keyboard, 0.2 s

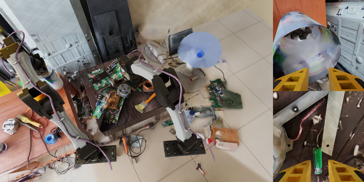R -11 820 474, 9 99 8, 68 -12 72, 19. L -517 673 504, -6 92 38, -38 -38 85, 23. Camera 843, -1 88 47, 100 2 0

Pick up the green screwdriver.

R> f4 x1 L> x1
